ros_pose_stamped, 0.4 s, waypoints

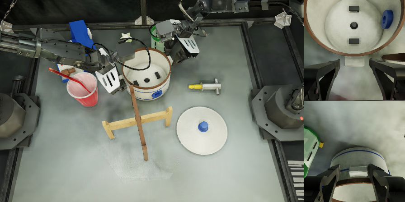R 199 -94 78, -18 44 -88, -93 -37 1, 49. L 112 82 73, 19 -42 -89, -91 -40 0, 50. Camera -317 -14 778, 44 -1 -90, -3 -100 0
right_pose: {position: {x: 0.1994, y: -0.0938, z: 0.0783}, orientation: {x: -0.801, y: 0.547, z: 0.203, w: 0.134}}
right_gripper: {position: 0.0490}
left_pose: {position: {x: 0.1123, y: 0.0819, z: 0.0731}, orientation: {x: 0.814, y: -0.530, z: 0.200, w: 0.129}}
left_gripper: {position: 0.0503}

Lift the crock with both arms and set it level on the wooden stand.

right_pose: {position: {x: 0.1924, y: -0.0937, z: 0.0760}, orientation: {x: -0.808, y: 0.538, z: 0.203, w: 0.131}}
right_gripper: {position: 0.0493}
left_pose: {position: {x: 0.1137, y: 0.0807, z: 0.0741}, orientation: {x: 0.814, y: -0.529, z: 0.201, w: 0.130}}
left_gripper: {position: 0.0513}
